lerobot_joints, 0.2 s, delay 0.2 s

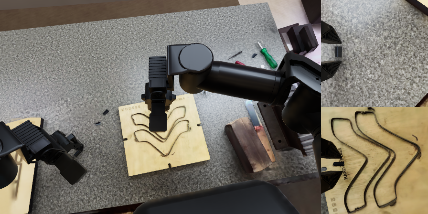R joints -72 -20 87 -89 23 -15 85, 393 20 42, 0 1 -100, 11 99 1, 23. L joints -59 89 -88 -131 -24 1 -65, 266 321 22, 1 0 -100, -69 72 -1, 33. Camera 154 36 779, 31 -3 -95, -9 -100 0
{"right_j1.pos": -71.8, "right_j2.pos": -20.0, "right_j3.pos": 86.9, "right_j4.pos": -89.1, "right_j5.pos": 23.3, "right_j6.pos": -15.0, "right_j7.pos": 84.7, "right_grip.pos": 23, "left_j1.pos": -59.2, "left_j2.pos": 89.5, "left_j3.pos": -87.8, "left_j4.pos": -131.4, "left_j5.pos": -23.9, "left_j6.pos": 1.1, "left_j7.pos": -65.1, "left_grip.pos": 32}

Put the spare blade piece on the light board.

{"right_j1.pos": -72.8, "right_j2.pos": -19.7, "right_j3.pos": 89.6, "right_j4.pos": -88.0, "right_j5.pos": 22.6, "right_j6.pos": -14.8, "right_j7.pos": 82.3, "right_grip.pos": 22, "left_j1.pos": -58.2, "left_j2.pos": 88.3, "left_j3.pos": -88.7, "left_j4.pos": -130.2, "left_j5.pos": -24.9, "left_j6.pos": 1.5, "left_j7.pos": -63.9, "left_grip.pos": 32}
